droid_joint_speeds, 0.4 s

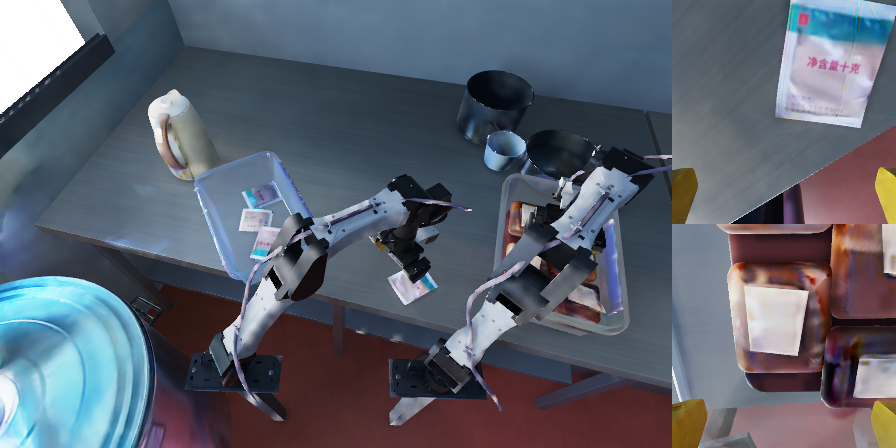R joints -44 104 105 -87 0 -27, 248 -473 198, 5 -5 -100, -29 -96 3, 83. L joints -56 131 124 -82 2 -4, 246 -143 103, -1 -2 -100, -79 -62 2, 93. Camera -179 -20 890, 56 3 -83, 3 -100 -1

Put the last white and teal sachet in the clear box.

[0.00, 0.00, 0.00, 0.00, 0.00, 0.00, 0.12, -0.07, 0.18, 0.19, -0.02, 0.00, 0.05, 0.00]
